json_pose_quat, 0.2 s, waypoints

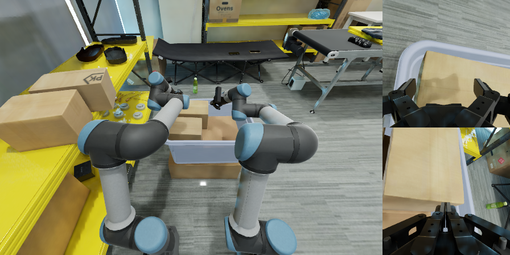R 747 -41 585, 52 50 -69, 82 -8 57, 1. L 771 217 594, 49 -25 -84, 7 -94 32, 85. Camera -120 77 1240, 69 3 -72, 2 -100 -2
{"right": {"position": [0.747, -0.041, 0.585], "rotation": [0.025, 0.619, 0.679, 0.394], "gripper": 0.001}, "left": {"position": [0.771, 0.217, 0.594], "rotation": [0.150, 0.955, 0.073, 0.245], "gripper": 0.085}}

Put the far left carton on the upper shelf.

{"right": {"position": [0.747, -0.042, 0.560], "rotation": [0.025, 0.621, 0.677, 0.393], "gripper": 0.000}, "left": {"position": [0.771, 0.219, 0.574], "rotation": [0.149, 0.955, 0.075, 0.245]}}
